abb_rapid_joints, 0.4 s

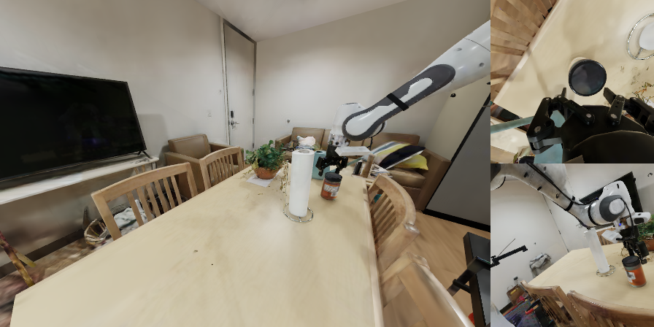R joints -46 42 28 -102 -27 140 26, 624 -223 110, 3 0 -100, 51 86 2, 88. Camera 370 512 438, 74 -56 -37, -60 -80 -1
MoveAbsJ [-45.7,41.6,28.0,-102.2,-26.8,139.5,25.7], vmax, fine, tool0;
g_MoveTo 88.2;

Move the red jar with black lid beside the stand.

MoveAbsJ [-44.6,39.3,25.9,-108.4,-29.5,145.3,29.6], vmax, fine, tool0;
